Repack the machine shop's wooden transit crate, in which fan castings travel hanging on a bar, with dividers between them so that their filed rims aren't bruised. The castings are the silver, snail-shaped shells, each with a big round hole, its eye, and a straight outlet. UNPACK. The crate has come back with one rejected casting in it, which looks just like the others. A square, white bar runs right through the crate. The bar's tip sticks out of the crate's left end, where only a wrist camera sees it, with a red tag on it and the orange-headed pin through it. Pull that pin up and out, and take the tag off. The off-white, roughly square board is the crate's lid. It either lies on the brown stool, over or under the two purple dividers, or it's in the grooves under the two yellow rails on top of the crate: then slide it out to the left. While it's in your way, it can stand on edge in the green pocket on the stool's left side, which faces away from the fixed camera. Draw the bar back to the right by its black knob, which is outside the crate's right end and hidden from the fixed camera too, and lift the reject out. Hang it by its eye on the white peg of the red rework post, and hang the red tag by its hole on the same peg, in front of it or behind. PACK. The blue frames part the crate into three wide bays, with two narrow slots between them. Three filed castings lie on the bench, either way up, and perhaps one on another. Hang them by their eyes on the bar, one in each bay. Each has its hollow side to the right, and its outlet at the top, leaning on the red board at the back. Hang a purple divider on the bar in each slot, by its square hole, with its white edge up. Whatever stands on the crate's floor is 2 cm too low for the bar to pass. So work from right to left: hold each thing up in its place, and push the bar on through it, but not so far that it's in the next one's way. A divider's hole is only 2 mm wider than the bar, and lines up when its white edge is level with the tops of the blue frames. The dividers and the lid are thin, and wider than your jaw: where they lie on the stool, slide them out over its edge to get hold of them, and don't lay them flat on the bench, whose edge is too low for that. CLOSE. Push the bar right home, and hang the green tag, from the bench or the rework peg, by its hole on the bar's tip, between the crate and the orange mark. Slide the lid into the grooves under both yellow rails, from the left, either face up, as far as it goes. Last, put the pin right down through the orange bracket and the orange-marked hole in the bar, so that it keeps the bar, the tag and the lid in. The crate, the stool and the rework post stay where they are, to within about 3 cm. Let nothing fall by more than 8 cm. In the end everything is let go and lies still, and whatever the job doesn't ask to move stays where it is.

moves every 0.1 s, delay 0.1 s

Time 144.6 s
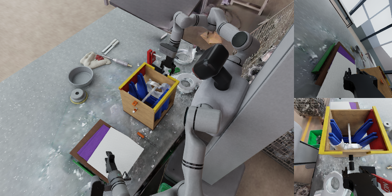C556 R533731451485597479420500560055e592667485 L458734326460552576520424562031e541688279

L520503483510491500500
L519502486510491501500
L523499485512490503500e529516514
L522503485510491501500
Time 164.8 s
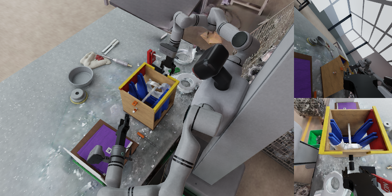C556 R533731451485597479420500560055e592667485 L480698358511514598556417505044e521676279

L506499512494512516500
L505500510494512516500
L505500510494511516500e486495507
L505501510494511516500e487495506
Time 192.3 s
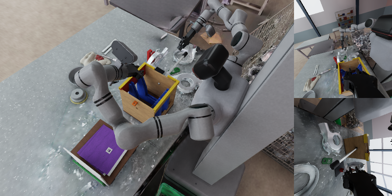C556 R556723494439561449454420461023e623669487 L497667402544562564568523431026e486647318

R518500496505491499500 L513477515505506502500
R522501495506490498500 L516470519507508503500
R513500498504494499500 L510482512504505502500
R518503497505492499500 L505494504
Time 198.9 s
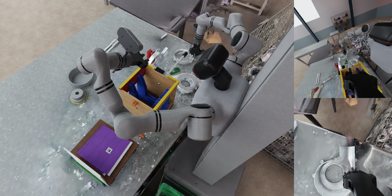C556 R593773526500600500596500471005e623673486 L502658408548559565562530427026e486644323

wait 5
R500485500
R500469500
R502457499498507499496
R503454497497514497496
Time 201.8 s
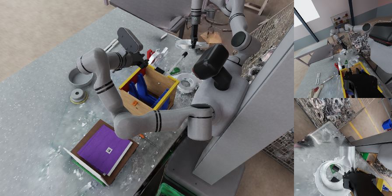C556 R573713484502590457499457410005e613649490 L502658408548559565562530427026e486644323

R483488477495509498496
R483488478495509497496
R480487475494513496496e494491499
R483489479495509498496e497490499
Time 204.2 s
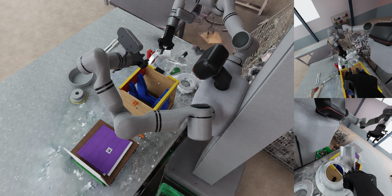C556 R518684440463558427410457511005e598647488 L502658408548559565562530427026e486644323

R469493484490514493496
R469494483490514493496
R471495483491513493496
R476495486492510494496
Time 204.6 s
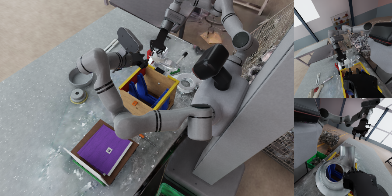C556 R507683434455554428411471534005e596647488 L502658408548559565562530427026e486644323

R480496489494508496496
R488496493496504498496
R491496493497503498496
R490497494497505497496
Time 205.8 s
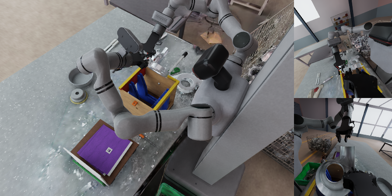C556 R496682429449551431415484550005e591647486 L502658408548559565562530427026e486644323

R499498499
R499498499
R499498499
R499498499
R499498499
R499498499
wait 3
L503507506501501501500
L507512511501502501500
L505510508
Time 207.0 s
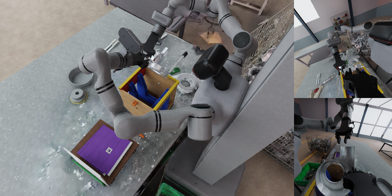C556 R496682429449551431415483551005e590647486 L503660410548559565560531427026e486645324

L504508507501501500500
L504508508
L505509508500501501500
L503506505
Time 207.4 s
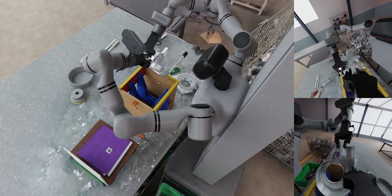C556 R496682429449551431415483551005e590647486 L505663413549559564559532426026e485648325

L502504504
L503504504
L503504505
L503505505
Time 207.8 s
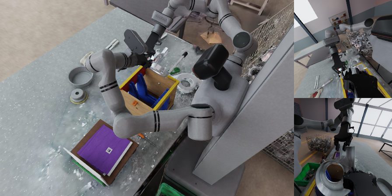C556 R496682429449551431415484551005e590647486 L506665414549559564559532426026e485649326

L503505505
L502504503
L500502502
hold
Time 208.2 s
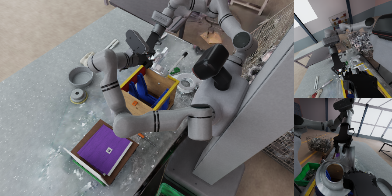C556 R496682429449551431415484551005e590647486 L507666416549559564559532426026e485650326

hold
hold
L500500500500500500474
L500500500500500500474
L500500500500500500485
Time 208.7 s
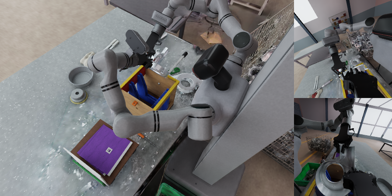C556 R496681428449550430415484550005e590647486 L507666416549559564559532426006e485650326

L500500500500500500495
L500500500500500500495
L500501500500500500495
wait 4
R500500500499500500518
R500500500499500500518
R501501500500500500514
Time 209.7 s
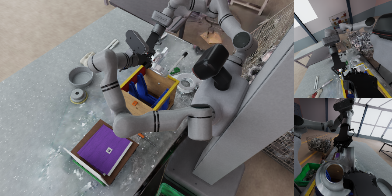C556 R496681428449550430415484551018e590648486 L507667416549560564559532426006e485650326

R501502501
R501502501
R501502502
R501502501
R509495512
R517489523
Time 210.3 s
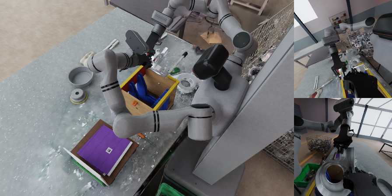C556 R497680429449550430415484550021e592647486 L507666416549559564559532426006e485650326

R518487528
R520499527503501497500
R523509528504501496500
R524514529504501496500
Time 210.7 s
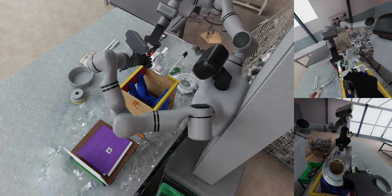C556 R505678440450553432415484550021e597645488 L507666416549559564559532426006e485649327

R523517529504502496500 L504504506496500502495
R522519527505502495500 L507508512492499504495
R522522526506501495500 L509509516491500506495
R514515518504501496500e507504502 L506506512494500504495
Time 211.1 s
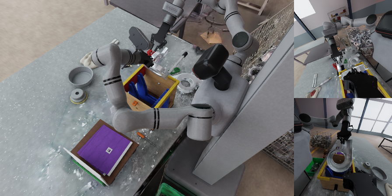C556 R513685450451559436415486551021e603644489 L509669419545567559558528423006e485646331

R514516518504502496500 L507506511494500504495
R517521521505501495500 L507510513491499505495
R522526526506501494500 L510511516490500506495
R514516517504501496500 L507507510494500504495
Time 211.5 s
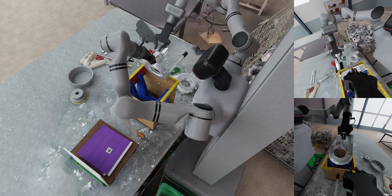C556 R519692458454566440415487552021e606645489 L512672425540576551557523421006e486641340

R515516517505501496500 L507508510494501504495
R518520521506501495500 L506513512491500505495
R522525526507502493500 L510514516489500506495
R514516517504502495500 L507509510493500504495
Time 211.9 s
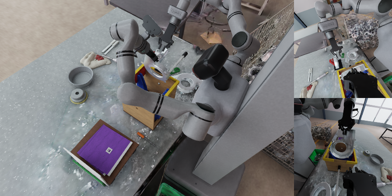C556 R525699466457573447416489553021e609644490 L516677430535584542556517419006e490637351

R516514517505501496500 L506513509494500504495
R521518522506501495500 L503521509492500504495
R525522527507502494500 L506525511491501504495
R517514518504501496500 L504516507494500503495
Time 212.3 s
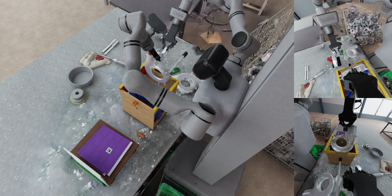C556 R532705473460578452416490554021e611644490 L517683433532589534555512417006e493636358

R518512517504501496500 L502518504496500502495
R523514521505501495500 L500524504496500501495
R528517526507502494500 L500530504495500501495
R519511518504501496500 L500519502497500500495
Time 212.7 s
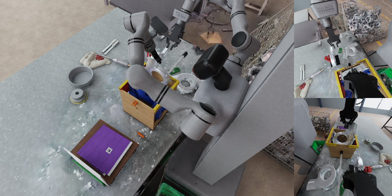C556 R539710481464583458417491554021e614643490 L518692435530591529554509417006e495638363

R520509517504501496500e507504500 L499519501498500500495
R525511521504501495500e509504500 L497525501498499499495
R530515524505501494500 L497531500
R520510516503501496500 L498520500
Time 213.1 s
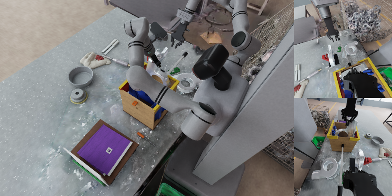C556 R547713489468587463417492555021e617643489 L518700436531591527555506417006e495643365

R521508516503501497500 L499519500498500499495e500516503
R526510520504501496500 L498524500e500519504
R532512525505502494500 L498532498
R522508516503501496500 L499520499499500499495
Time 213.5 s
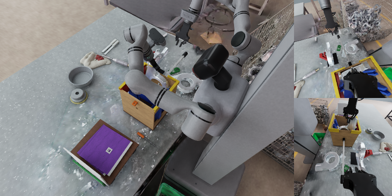C556 R556717496471590468417493556021e620643489 L517709436532591526555505417006e495649365

R522509515503501496500 L498520500
R526512518504501496500 L498525500498500499495
R532514523504502495500 L497531499497499499495
R522509516503502496500 L499520499
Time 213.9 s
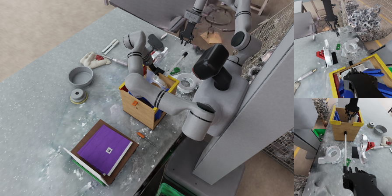C556 R565721503474593473418494556021e623643489 L517718437534591525555503416006e495654365

R520515511502502496500 L499508499
R522523512503501495500e506511500 L499502499
R525527513503501494500
R516518507502501496500
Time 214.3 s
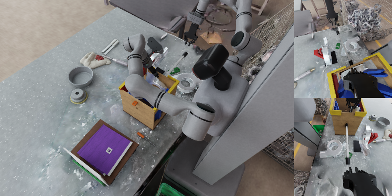C556 R572728508479595477419496558021e625645489 L517720437534591525555502417006e495656366

R507517500501501497500
R502518496
R501519494500500497500
R502516496
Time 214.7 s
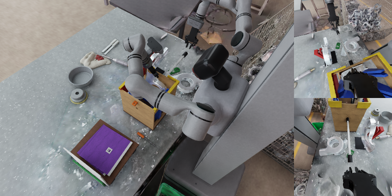C556 R573734507482596478420498559021e626648489 L516720437534591524555502417006e495656366

R501512496
R501510497501500498500
R502509498
R502508498
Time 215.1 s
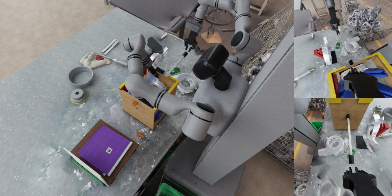C556 R573738506483596479420499559021e625650489 L516720436533591524555502417006e495656366

R502508498
R502509498
R502507498500500498500
R503504499
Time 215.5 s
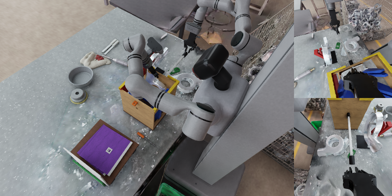C556 R573740506484596479420499560021e625650489 L516720436533591524555502417006e495656366

R502502499
R502501499
R502501499
R503501500
R503501500
R503501500
R502501500
R502501500
R502501500
R502501500
R502501500
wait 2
R498502495500500500487
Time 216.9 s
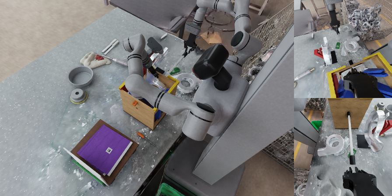C556 R573741506485597479420500560021e625651489 L516720436533591524555502417006e495656366

R495504491500500500487
R489503485500500500492
R486502481
R489500486
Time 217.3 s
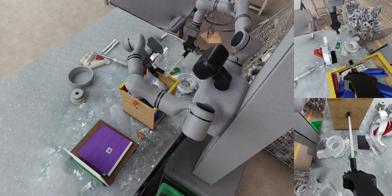C556 R569742500485597479420501560007e625651489 L516720436533591524555502417006e495656366

R491499489
R491499488
R491499489
R493499491 L499503501499500498495
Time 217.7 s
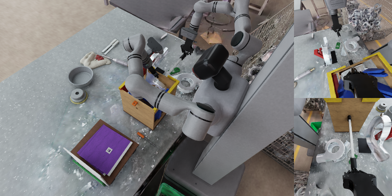C556 R566742496485597479420500560007e624650489 L516720436533591524555502417006e495656366

R493499492 L499505502499500497495
R493499492 L500505502498500497495
R495499494 L501503502
R496499496 L500504502499501498495
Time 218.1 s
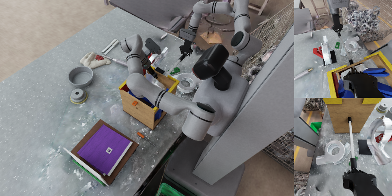C556 R564742493485597479420500560007e624650489 L515722437536590522556498417006e497656368

R498500499 L500505502499501497495
R498500499 L500505502498500497495
R498500499 L501503502498500497495
L501501502
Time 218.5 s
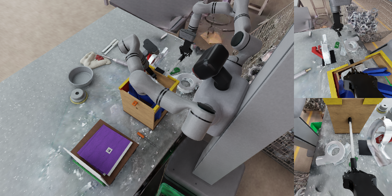C556 R564742493485597479420500560007e623650489 L515724437540590520555494417006e499656371

L502500501
L502500501
hold
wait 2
L501500501500500500539
